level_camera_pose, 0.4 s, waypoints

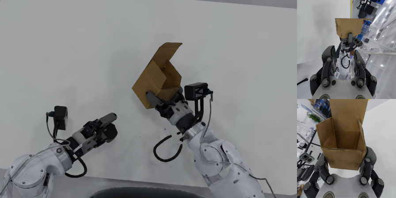R 26 1075 202, -59 22 78, 64 71 28, 92. L -96 1016 106, 74 34 58, 12 -91 39, 53. Camera 1211, 0 99 16, 100 0 0
R506769300441522578564571528092 L476754277574534558512409539053

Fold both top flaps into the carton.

R507771301443518580582525552053 L478752281573544552529411535081
